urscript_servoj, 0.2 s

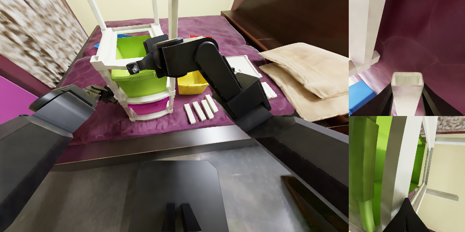R joints -53 3 46 -106 8 57 60, 581 107 409, 76 52 -39, 33 21 92, 0. L joints 56 -26 -54 0 -70 3 43, 714 459 51, 56 -20 -80, -63 52 -57, 38. Torso joints 159. Base. Camera 220 26 608, 50 0 -87, 0 -100 0
servoj([-0.9210, 0.0581, 0.8031, -1.8441, 0.1446, 0.9970, 1.0488]) # right
rq_move(255) # right
servoj([0.9721, -0.4482, -0.9501, -0.0062, -1.2139, 0.0554, 0.7444]) # left
rq_move(158) # left
set_torso([0.159])
set_base([0.000, 0.000, 0.0000])

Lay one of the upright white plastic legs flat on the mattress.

servoj([-0.9075, 0.0640, 0.8177, -1.8266, 0.1482, 1.0036, 1.0412]) # right
servoj([0.9721, -0.4482, -0.9524, -0.0062, -1.2147, 0.0554, 0.7456]) # left
rq_move(255) # left
set_torso([0.162])
set_base([0.000, 0.000, -0.0006])
